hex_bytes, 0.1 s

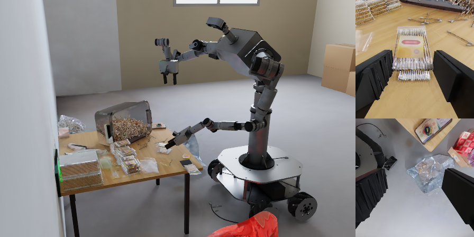R -56 570 2341, 8 100 1, -86 6 50, 72. L -55 848 1846, -77 60 22, 28 0 96, 52. Camera 901, 0 34 94, 100 0 0

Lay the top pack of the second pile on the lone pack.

8008008008008008000377BD7F781E8077F4802513
